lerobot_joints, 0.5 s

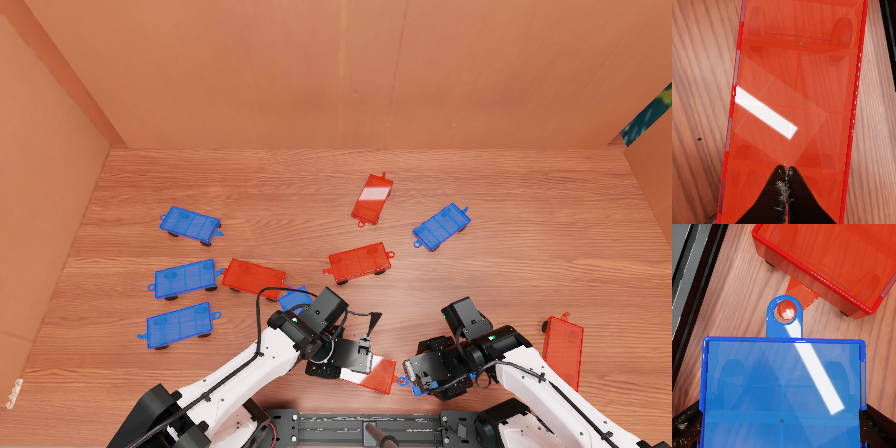R joints 23 64 26 -49 -27 -85, 108 -125 43, -13 43 -89, 95 30 0, 71. L joints -40 74 34 -39 22 60, 132 57 61, -10 -42 -90, -98 19 2, 0. Camera 17 54 890, 48 2 -88, 1 -100 -2
{"right_j1.pos": 22.9, "right_j2.pos": 63.9, "right_j3.pos": 25.8, "right_j4.pos": -48.9, "right_j5.pos": -26.5, "right_j6.pos": -85.5, "right_grip.pos": 73, "left_j1.pos": -39.7, "left_j2.pos": 73.6, "left_j3.pos": 34.5, "left_j4.pos": -39.5, "left_j5.pos": 22.3, "left_j6.pos": 59.6, "left_grip.pos": 0}

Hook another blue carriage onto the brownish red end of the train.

{"right_j1.pos": 22.9, "right_j2.pos": 66.7, "right_j3.pos": 25.7, "right_j4.pos": -46.9, "right_j5.pos": -26.6, "right_j6.pos": -85.5, "right_grip.pos": 60, "left_j1.pos": -39.8, "left_j2.pos": 74.2, "left_j3.pos": 33.5, "left_j4.pos": -40.3, "left_j5.pos": 20.5, "left_j6.pos": 59.4, "left_grip.pos": 0}
